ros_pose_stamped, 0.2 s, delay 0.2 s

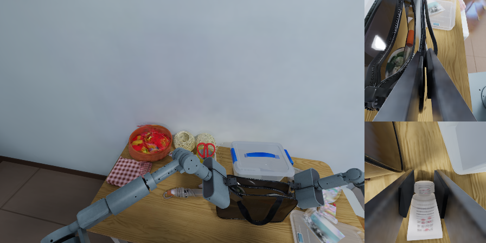R 667 -468 25, 23 41 -88, 93 -37 8, 27. L 580 -207 180, -8 -70 -71, -100 9 2, 3. Base. Camera 257 0 823, 77 0 -64, 0 -100 -1
right_pose: {position: {x: 0.6670, y: -0.4677, z: 0.0249}, orientation: {x: -0.797, y: -0.552, z: -0.220, w: 0.105}}
right_gripper: {position: 0.0269}
left_pose: {position: {x: 0.5800, y: -0.2071, z: 0.1798}, orientation: {x: 0.627, y: -0.679, z: 0.250, w: 0.290}}
left_gripper: {position: 0.0032}
base: {forward: 0.0000, left: 0.0000, turn_left: 0.000}

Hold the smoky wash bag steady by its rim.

right_pose: {position: {x: 0.6599, y: -0.4920, z: 0.0792}, orientation: {x: -0.811, y: -0.498, z: -0.296, w: 0.086}}
right_gripper: {position: 0.0227}
left_pose: {position: {x: 0.5801, y: -0.2071, z: 0.1798}, orientation: {x: 0.627, y: -0.679, z: 0.251, w: 0.289}}
left_gripper: {position: 0.0004}
base: {forward: 0.0002, left: 0.0000, turn_left: 0.004}
